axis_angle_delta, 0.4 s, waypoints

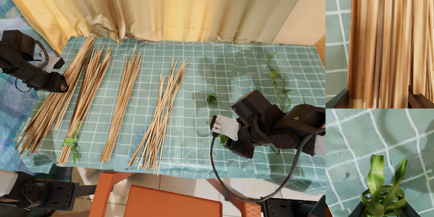R 198 -196 46, 8 23 -97, 94 -33 0, 29. L 369 439 65, 23 -2 -97, -9 -100 0, 48. Camera 61 -6 564, 43 6 -90, 7 -100 -4

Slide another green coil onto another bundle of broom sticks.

right position: 4.5 -0.6 5.4; rotation: 0.13 0.02 0.99 13.7; gripper: 0.0
left position: -4.3 -8.8 5.9; rotation: -0.02 -0.03 -1.00 19.2; gripper: 0.5
